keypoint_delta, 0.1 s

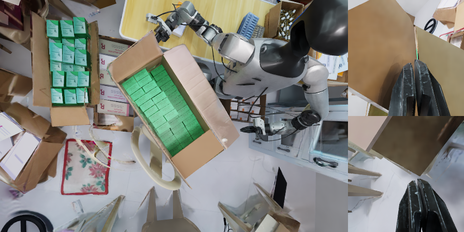R 499 822 -97, -77 62 -12, 23 45 86, 0. L 2 719 278, -69 15 -71, -23 88 41, 0. Camera 848, 15 99 -2, 99 -15 0

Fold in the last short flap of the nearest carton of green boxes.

R475512504497492491494492491 L497475500519508485524510482
